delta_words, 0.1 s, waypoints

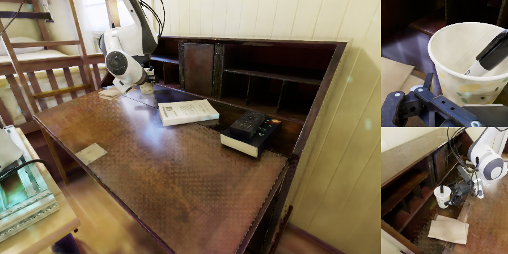R -221 237 914, 2 41 91, 100 3 -3, 84. Camera 292, 0 48 88, 100 1 0

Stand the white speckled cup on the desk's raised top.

R right 1 down 2 away 4 tipnear 1 ccw 1 tipright 2 close 5
